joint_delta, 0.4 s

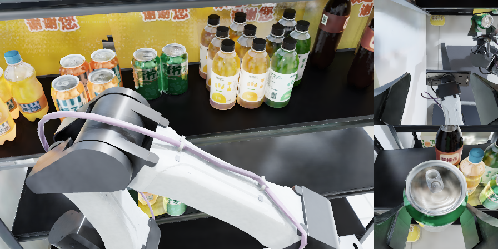R joints 73 151 47 70 67 38, 251 73 -113, 98 3 -21, 1 -99 -10, 65. L joints 17 71 101 -93 7 14, 188 276 311, 46 1 -89, 2 -100 0, 87. Camera -164 -32 486, 72 -11 -69, -16 -99 0

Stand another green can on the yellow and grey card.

R491655608458541529458
